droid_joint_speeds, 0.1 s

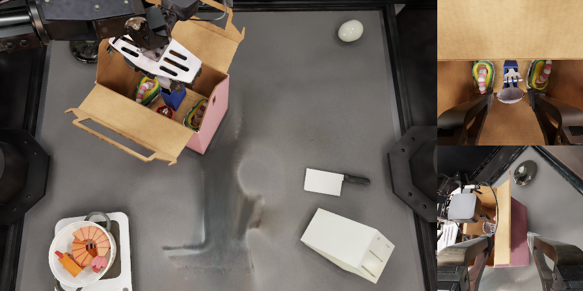R joints -49 5 0 48 59 -25, 279 -45 271, -10 78 -62, 72 -37 -59, 39. L joints 21 8 6 4 75 -41, 156 97 149, 5 -2 -100, -47 -88 0, 46. Camera -107 -8 698, 24 1 -97, -1 -100 -1

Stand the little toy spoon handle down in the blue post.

[0.15, 0.06, 0.23, 0.12, -0.30, -0.12, 0.22, 0.01, 0.01, -0.02, -0.02, 0.02, 0.02, 0.06]
